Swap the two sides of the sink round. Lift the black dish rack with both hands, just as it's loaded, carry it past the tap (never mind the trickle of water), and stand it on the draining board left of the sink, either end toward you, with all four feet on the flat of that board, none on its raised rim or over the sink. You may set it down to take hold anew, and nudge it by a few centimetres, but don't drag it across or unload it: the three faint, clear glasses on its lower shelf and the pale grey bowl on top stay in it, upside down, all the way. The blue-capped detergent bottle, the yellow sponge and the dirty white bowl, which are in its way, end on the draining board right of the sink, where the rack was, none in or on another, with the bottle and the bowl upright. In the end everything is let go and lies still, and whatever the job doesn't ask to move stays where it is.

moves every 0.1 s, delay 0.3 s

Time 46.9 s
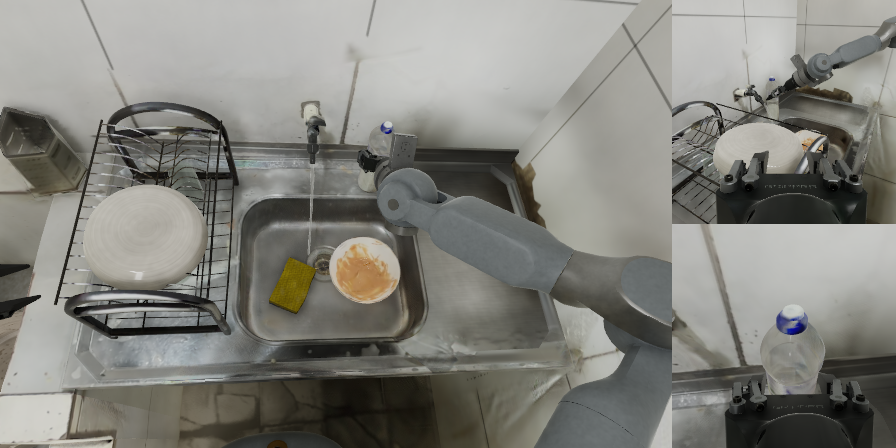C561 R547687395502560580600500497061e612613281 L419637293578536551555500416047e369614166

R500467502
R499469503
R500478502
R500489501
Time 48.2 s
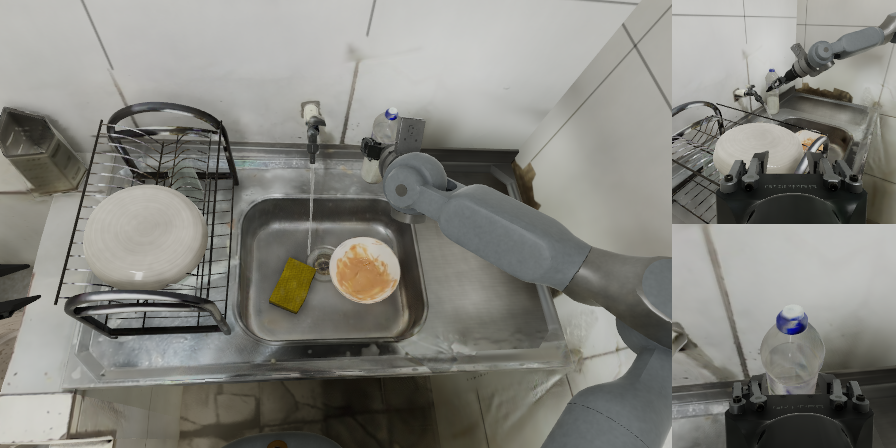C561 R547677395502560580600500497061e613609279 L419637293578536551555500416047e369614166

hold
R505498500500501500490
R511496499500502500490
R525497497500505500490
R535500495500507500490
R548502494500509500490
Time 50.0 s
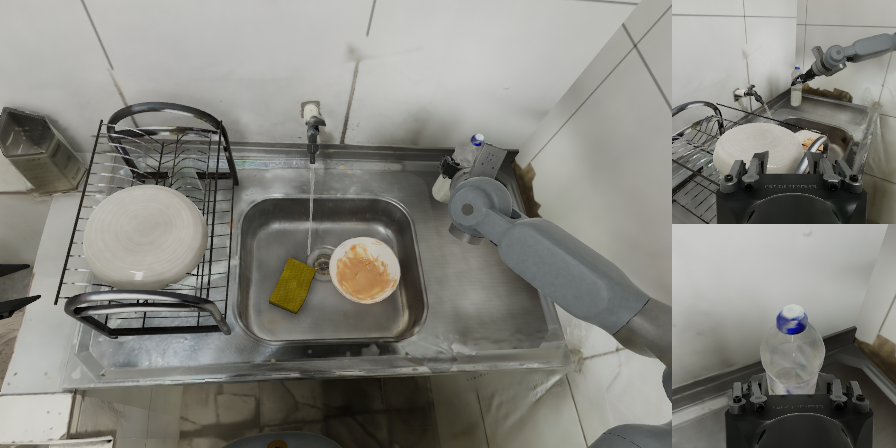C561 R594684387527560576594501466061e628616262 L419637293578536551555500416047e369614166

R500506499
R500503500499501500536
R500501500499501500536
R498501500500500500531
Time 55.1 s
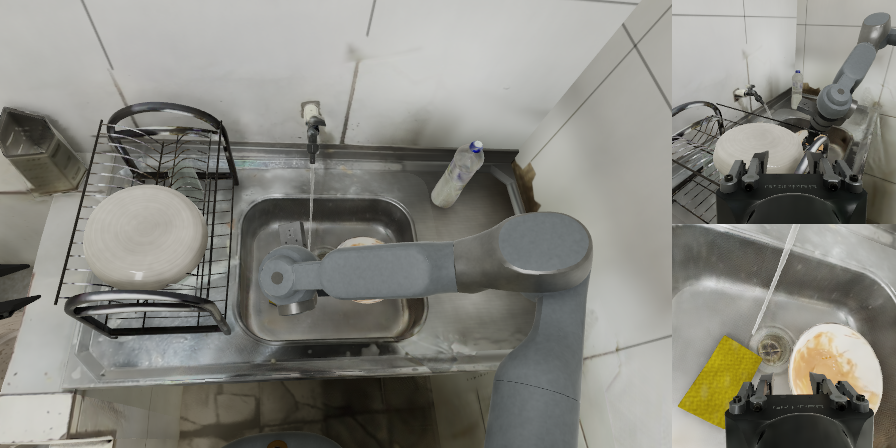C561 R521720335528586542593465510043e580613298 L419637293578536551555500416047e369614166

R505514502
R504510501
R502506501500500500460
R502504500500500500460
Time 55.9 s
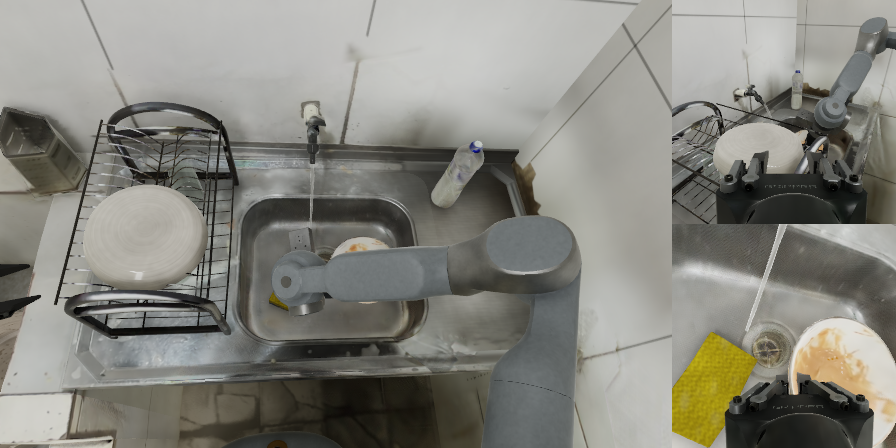C561 R525730337528586542593465510006e580616298 L419637293578536551555500416047e369614166

R501497498500500500495
R501492499
R501479500
R500466503
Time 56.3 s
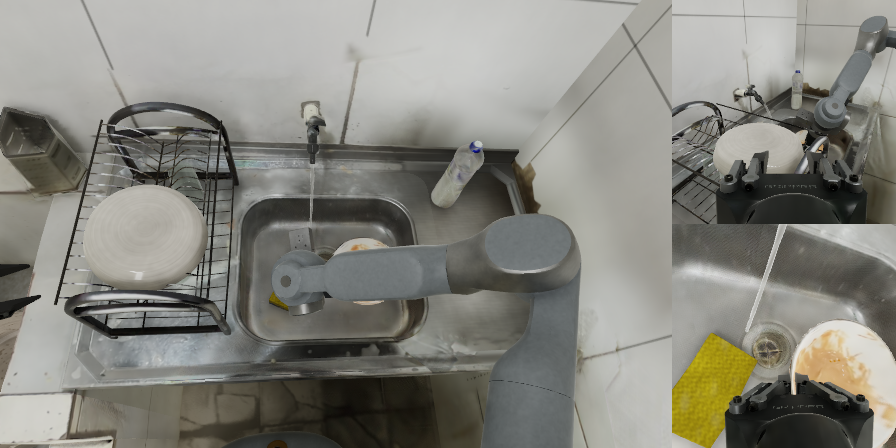C561 R526730337529586541593465510006e580615298 L419637293578536551555500416047e369614166

R499460505
R498461504
R499471503
R499480504
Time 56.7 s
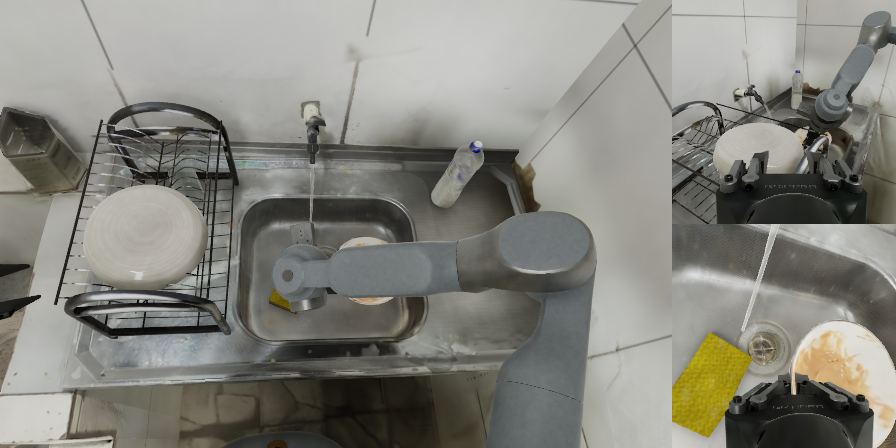C561 R526720336529587540593465510006e582610297 L419637293578536551555500416047e369614166

R500490502
R500494503
R500496502
R500496502
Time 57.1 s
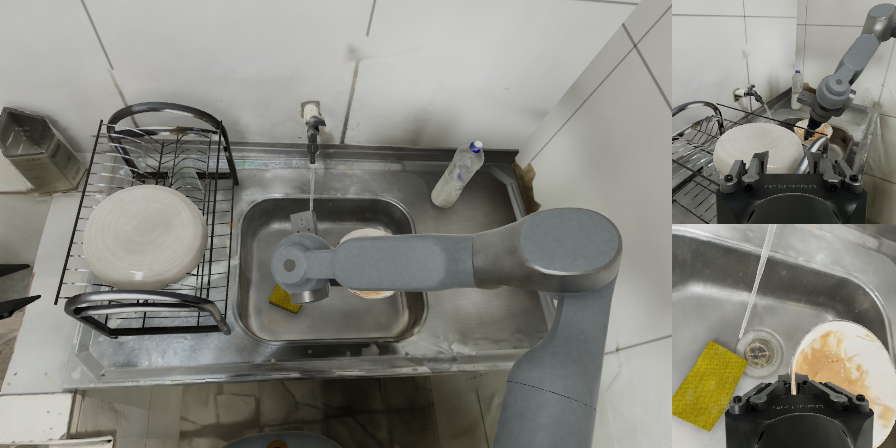C561 R526713336529587540593465510006e583606295 L419637293578536551555500416047e369614166

R500496502
R500496502
R500498502
hold
hold
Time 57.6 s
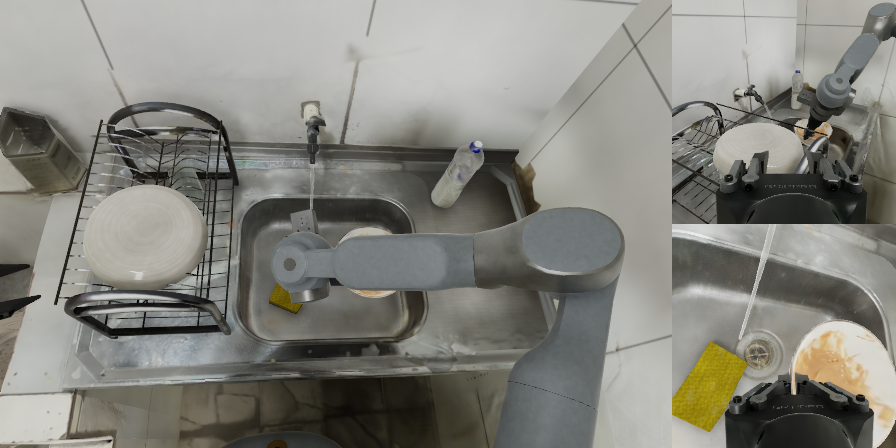C561 R526712337529587541593465509006e584605295 L419637293578536551555500416047e369614166

R503494503
R506488505
R517476512500503500495
R525467517500505500495
R540463523501506500495e528477481
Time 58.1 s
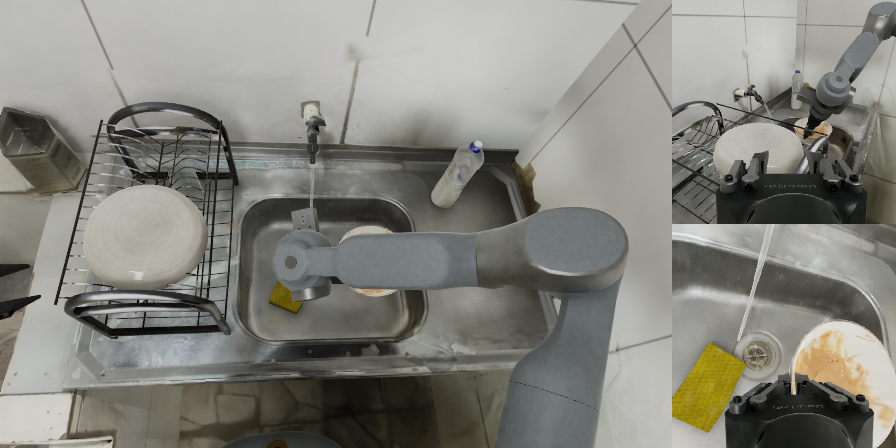C561 R527710338529587541593465509006e586603294 L419637293578536551555500416047e369614166

R550464523501506500495e534478476
R562473520501506500495
R564481517501505500495
R567489512500504500495
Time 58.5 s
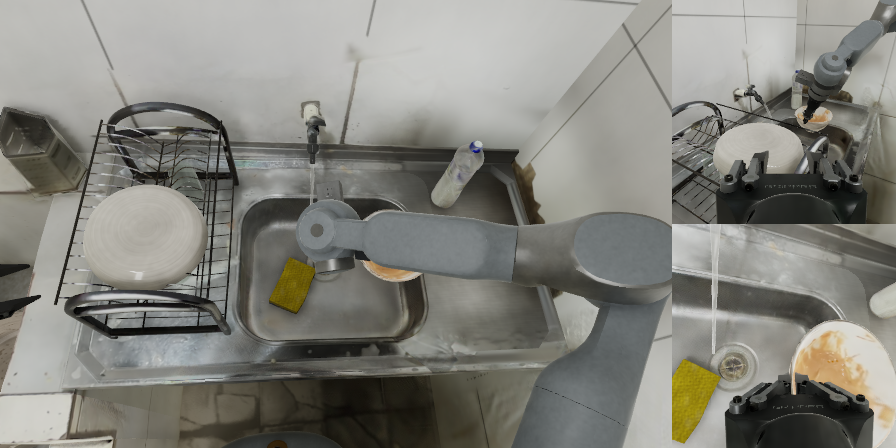C561 R542697345532587538593464504006e596597287 L419637293578536551555500416047e369614166

R566492510500504500495
R562498509501504500495e529497472
R557503509501504500495e523498476
R547511506500503500495
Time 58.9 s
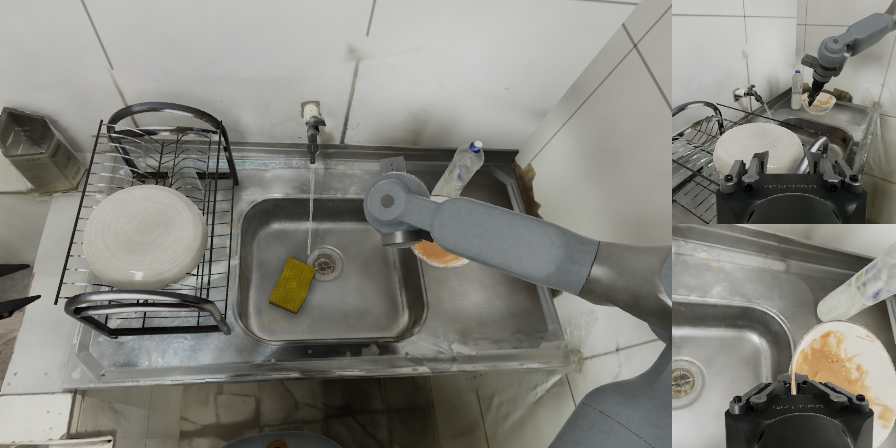C561 R568691350534587537593464499006e611595276 L419637293578536551555500416047e369614166

R538517505
R523522502
R514524500499502499495e498502503
R506518500e494497506
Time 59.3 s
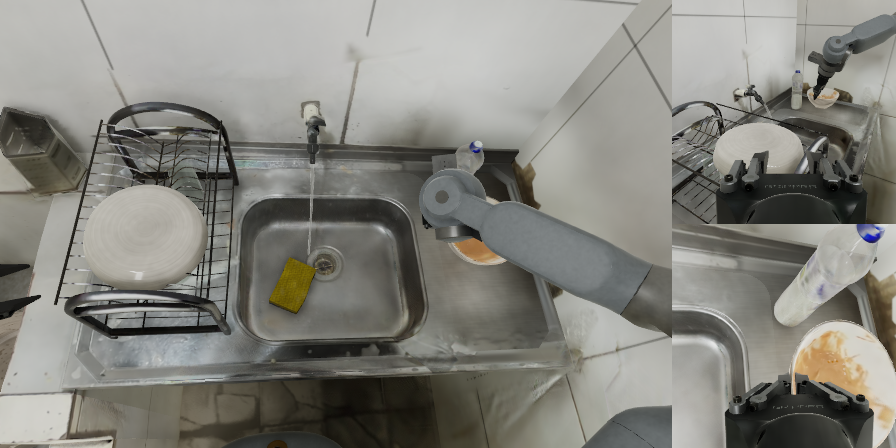C561 R587694353534586537594465496006e619596268 L419637293578536551555500416047e369614166

R503511500
R501505501
R500506500
R500505499500500500537
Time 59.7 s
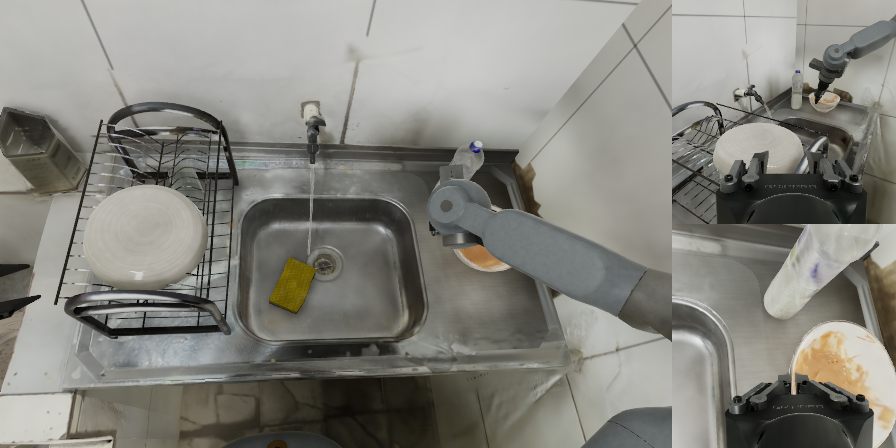C561 R590701353535586536593464494006e620597268 L419637293578536551555500416047e369614166

R500504498499500500537e495490502
R499504497499500501529e495490502
R500501500500499500511
R500502499
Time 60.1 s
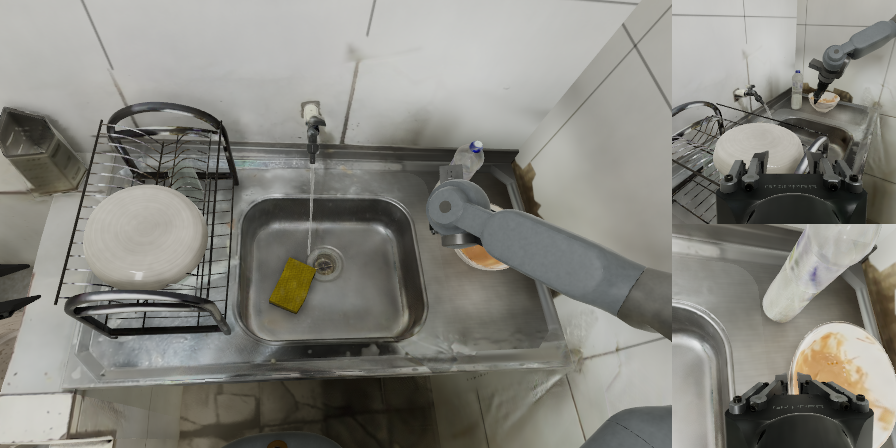C561 R590701353535587536593464494031e619596269 L419637293578536551555500416047e369614166

R499503498
R499503498
R499503498
R500502499
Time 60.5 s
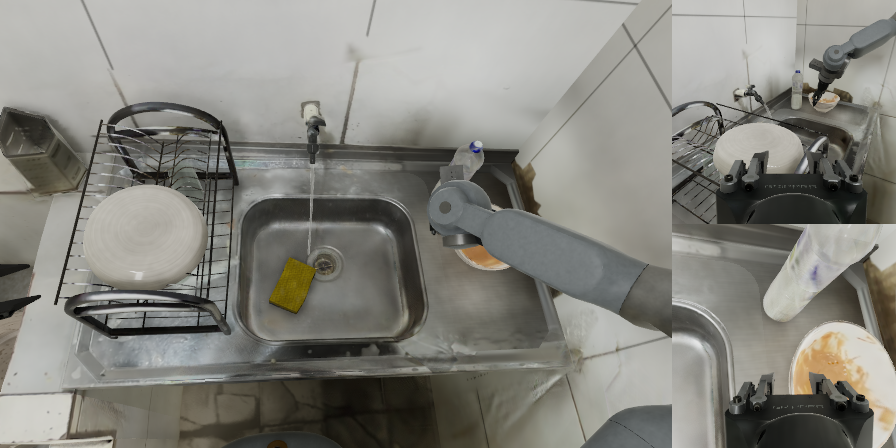C561 R590701354535586536593464494042e618594269 L419637293578536551555500416047e369614166

R500502499
hold
hold
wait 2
R496493499
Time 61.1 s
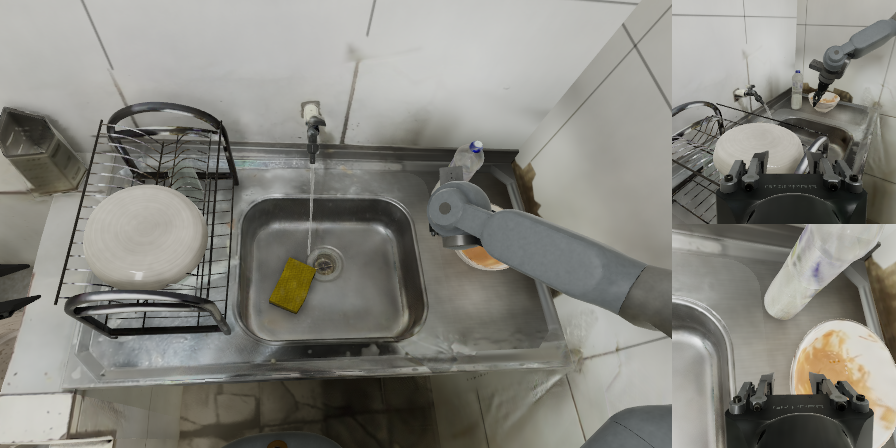C561 R590702353535587536593464495042e618594268 L419637293578536551555500416047e369614166

R493486497
R477473497502493499505
R463465496504487499505
R452475496506478498512
R450489496508473497509
R452505492507472497514e499495498
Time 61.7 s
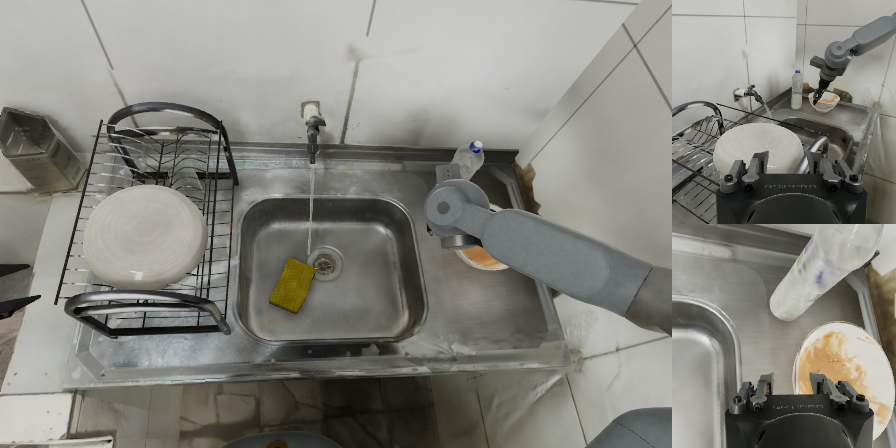C561 R583693351533586540593464502045e618592267 L419637293578536551555500416047e369614166

R454511494507471497510e497495500
R459515495507471496514
R460518495506472497510
R462523493504472497513
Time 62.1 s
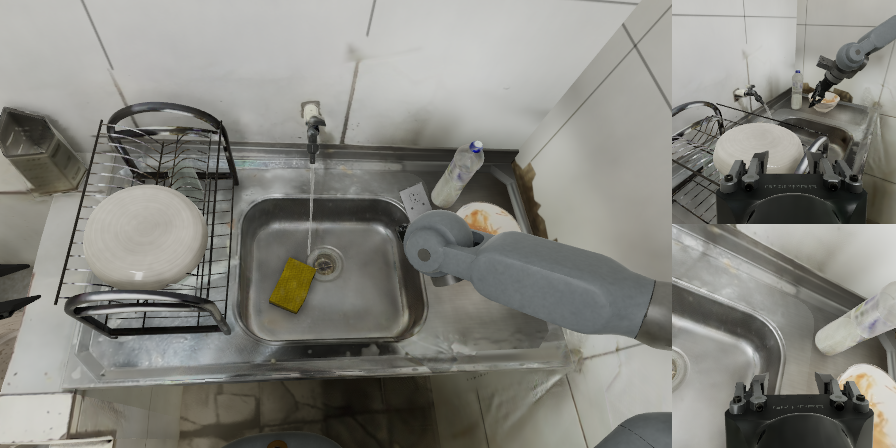C561 R563692352516578561584457534061e619590266 L419637293578536551555500416047e369614166

R463522494504472496509e491497509
R466522493503472496512e487492511
R466520494502471495508
R470517496501472494510
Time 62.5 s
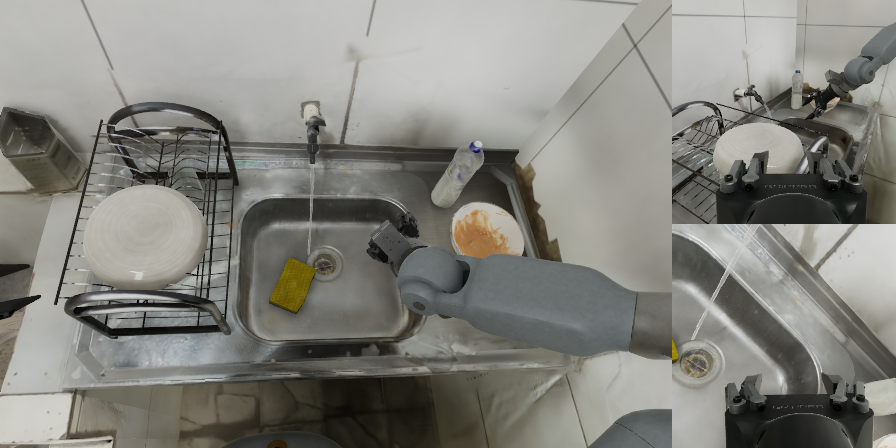C561 R546699351491571569561449561076e617591268 L419637293578536551555500416047e369614166

R470517496500472493506
R473516495497472493507
R475515495496472492505e480494514
R478511498496472491505e478493514
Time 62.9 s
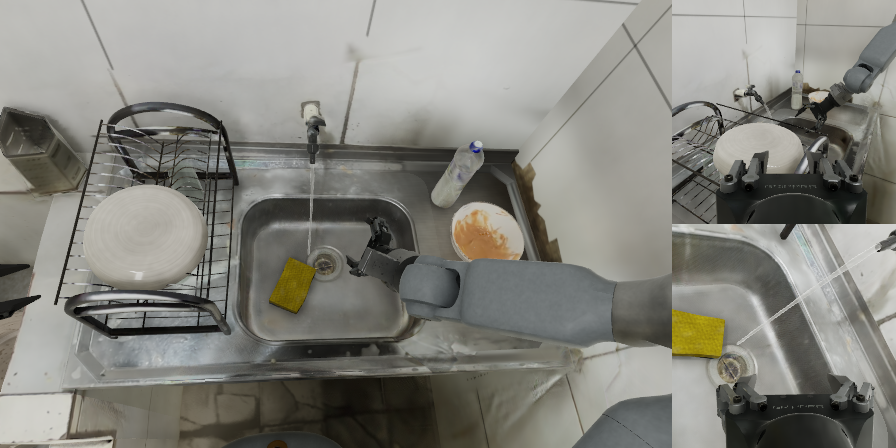C561 R531707348467572561525444579088e611588273 L419637293578536551555500416047e369614166

R477511497495472491500
R480509497494473489500
R483509496493474488500
R483508496492474488500
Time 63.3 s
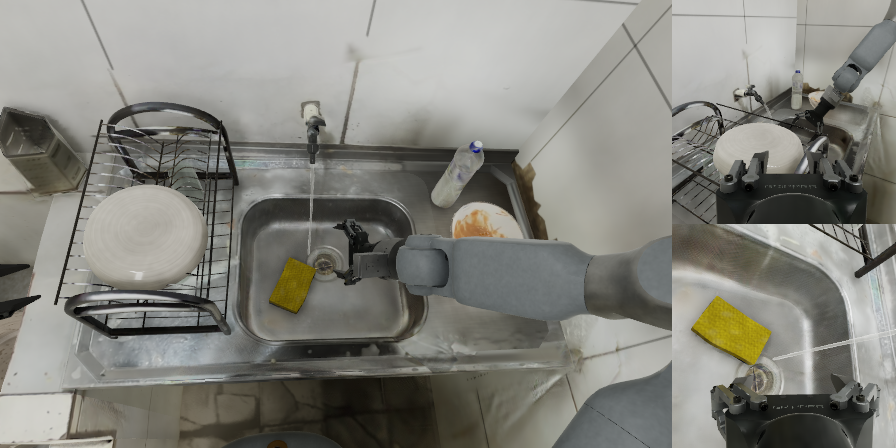C561 R520713343454581537482451585093e601585279 L419637293578536551555500416047e369614166

R483507497492474488500e462505520
R482508497492474488500e462512521
R481509496492474489500
R480512495492474489500
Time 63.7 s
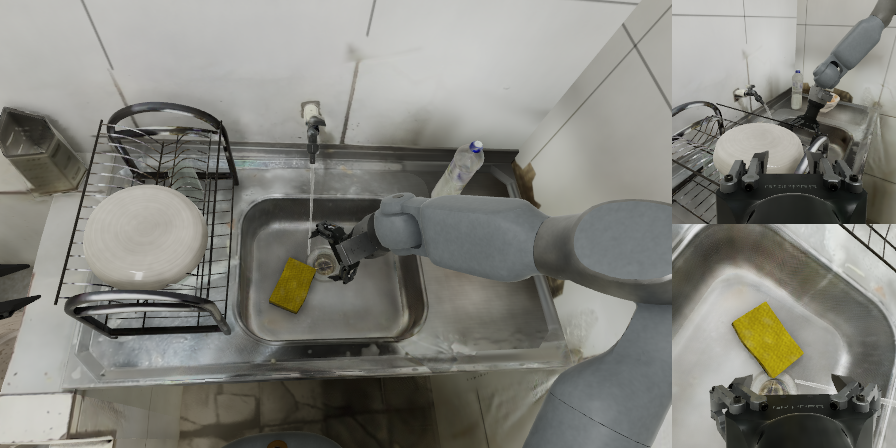C561 R514718338461592508442469576094e585584287 L419637293578536551555500416047e369614166

R480514495492475488500
R482517496493479490500e470538518
R483518497495483493500e482543515
R486517498497491498500
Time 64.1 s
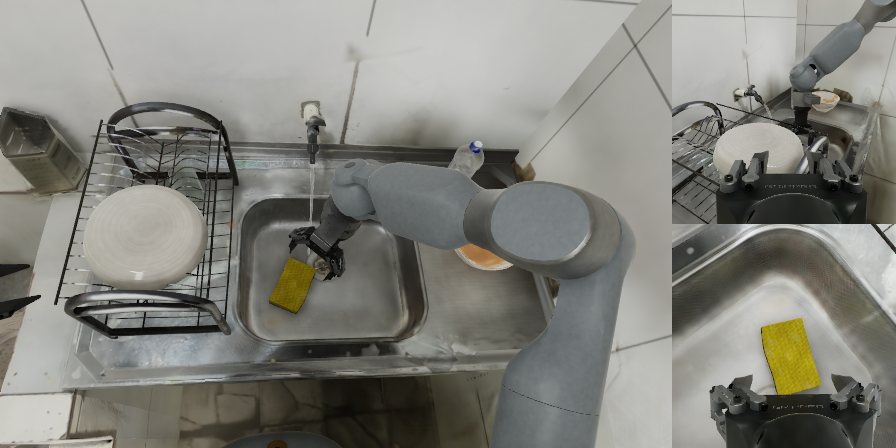C561 R507723334480596482414491551094e569592295 L419637293578536551555500416047e369614166

R490514500499496499500
R497507501e503515503
R498502501e506511502
R497499501
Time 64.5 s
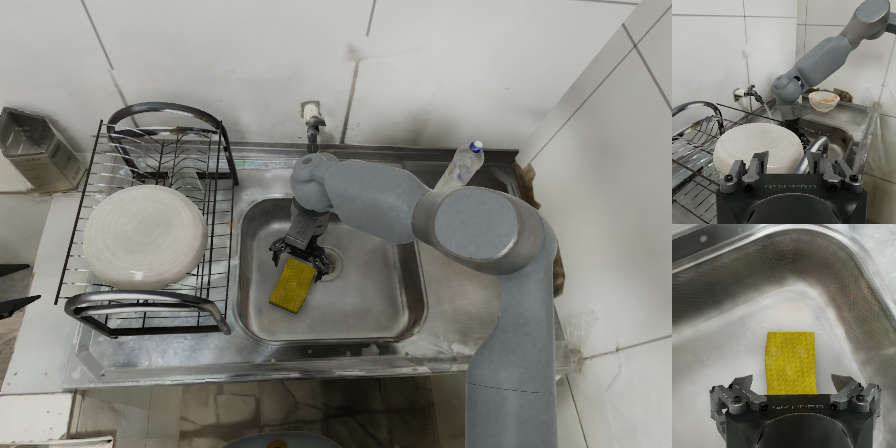C561 R503730332490596475407500536094e561603299 L419637293578536551555500416047e369614166

R499499502
R500499502
R500499502
hold
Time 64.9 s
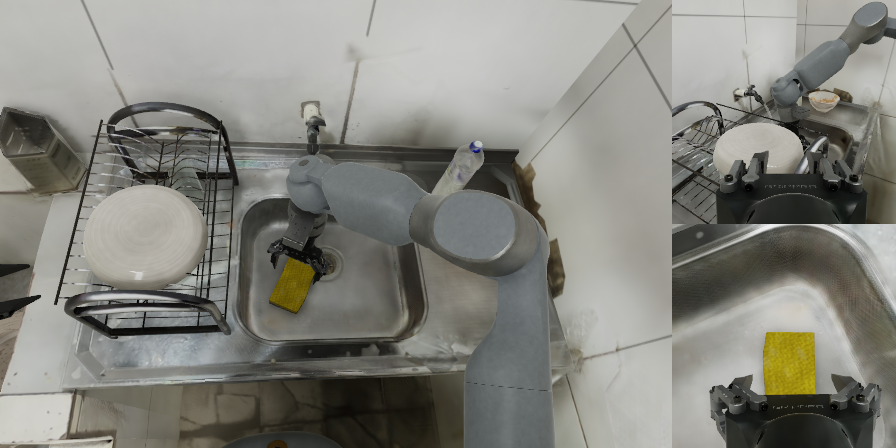C561 R503730333491596475407500535094e562606300 L419637293578536551555500416047e369614166

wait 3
R499505499
R499511498
R499522496e507525503
R499529496e508534503
R496527494
R497522496
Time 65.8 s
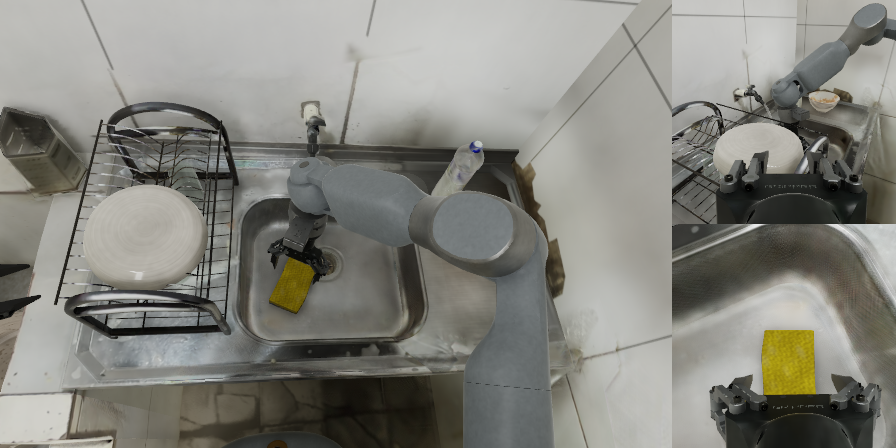C561 R503734333492597476406501535094e562609300 L419637293578536551555500416047e369614166

R498514498
R499509497e507517500
R499505499500500500460e509517499
R497503498499501501460
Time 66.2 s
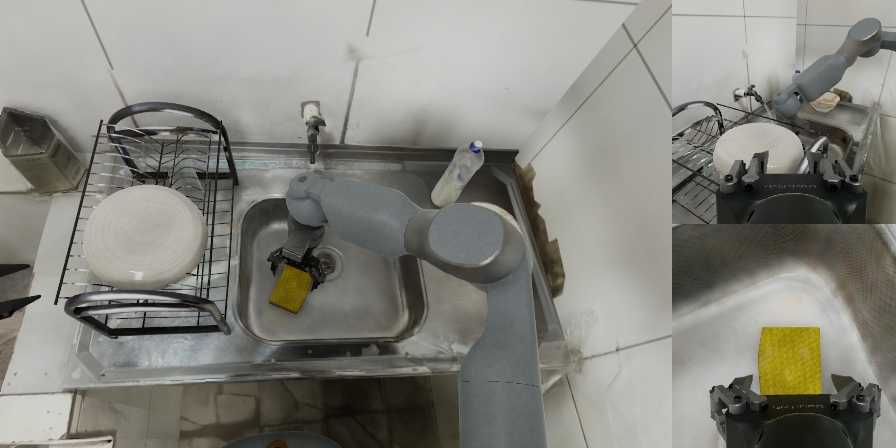C561 R502743331491596475407500536094e564618301 L419637293578536551555500416047e369614166

R498502499499501500460
R499502499500500500460
R499502499500500500460e506510499
R499501498500500500460e508511499
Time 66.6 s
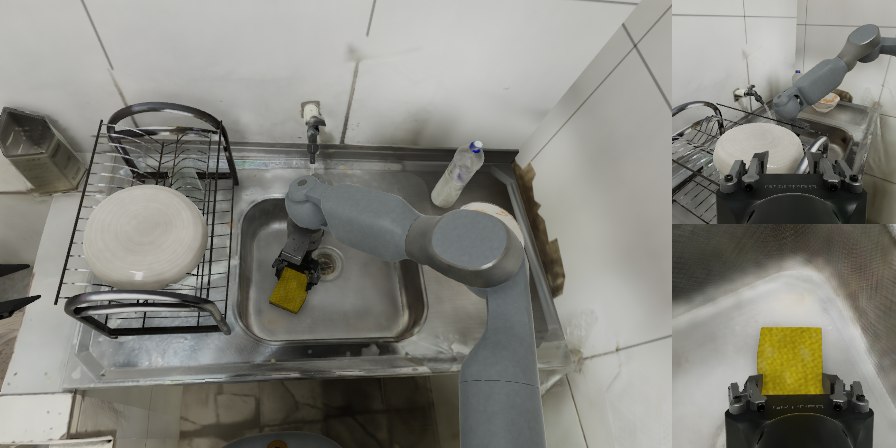C561 R502744331491596475407500536065e566622301 L419637293578536551555500416047e369614166

R499496497499500501460
R500492498
R500479499
R500468502
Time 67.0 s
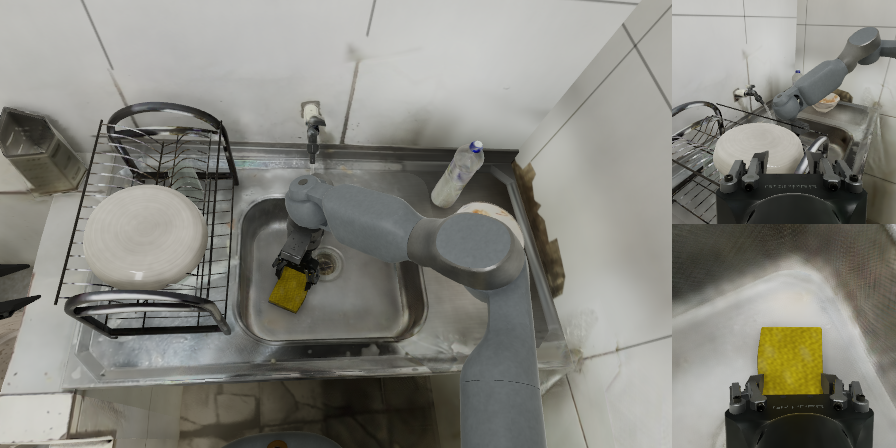C561 R502744331490596475407500536065e567623301 L419637293578536551555500416047e369614166

R499462504e516489497
R499462502e517491497
R498472501
R498481502
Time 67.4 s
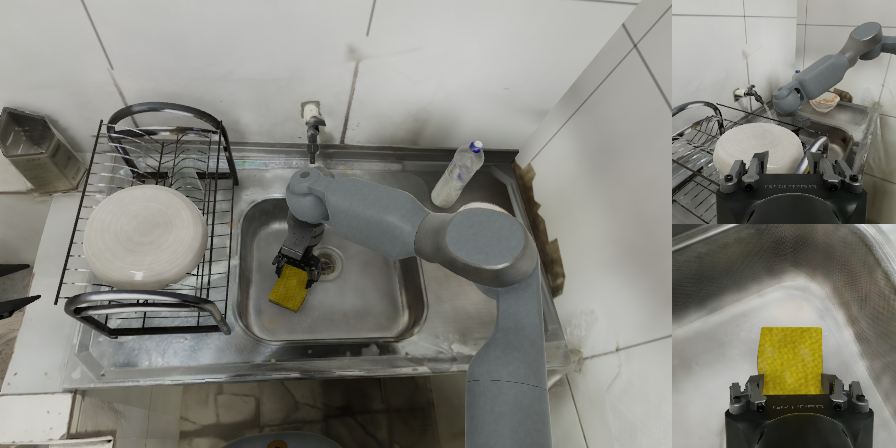C561 R502734331491596474407501536065e570619300 L419637293578536551555500416047e369614166

R500491502
R500495502
R500496502
R500497502
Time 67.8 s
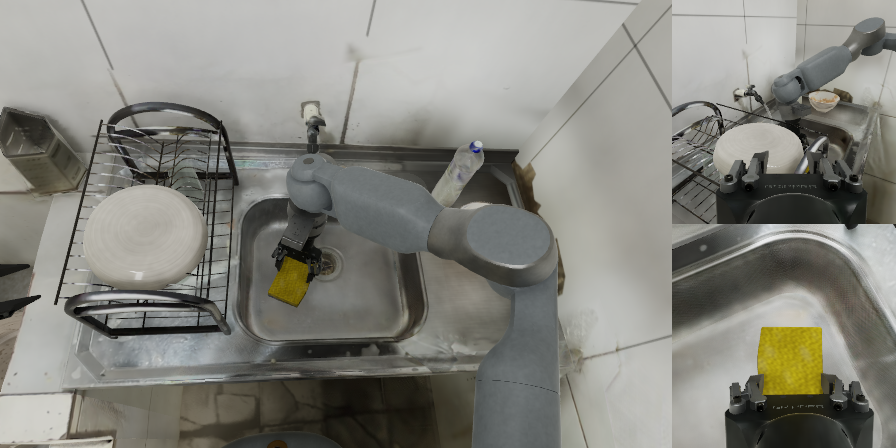C561 R502727331491596474407500536065e573617300 L419637293578536551555500416047e369614166

R500497502
R500497502
R501498501
hold
hold
